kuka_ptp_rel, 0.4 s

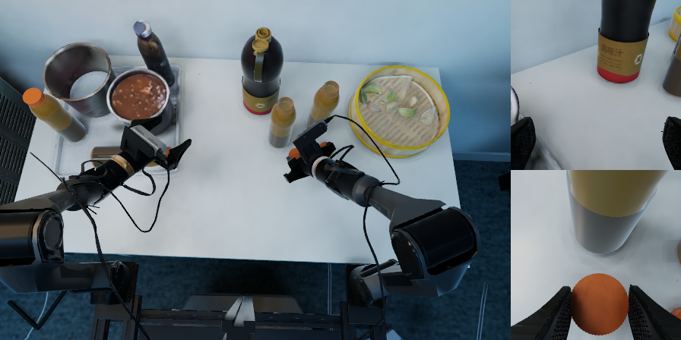R joints 23 93 -32 -35 -6 20, 313 -141 57, 53 31 -79, 59 -80 8, 41. L joints 5 91 -22 54 -56 -25, 335 173 145, 73 -60 -33, -63 -78 1, 92. Camera -8 -26 895, 32 -1 -95, 1 -100 1

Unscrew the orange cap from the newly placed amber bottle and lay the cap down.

R: PTP_REL {A1 -3.00, A2 5.49, A3 0.83, A4 -1.34, A5 -7.09, A6 -0.84}
R: GRIP(10.3)
L: PTP_REL {A1 10.30, A2 -2.69, A3 1.33, A4 5.43, A5 -1.07, A6 -2.70}
L: GRIP(92.4)
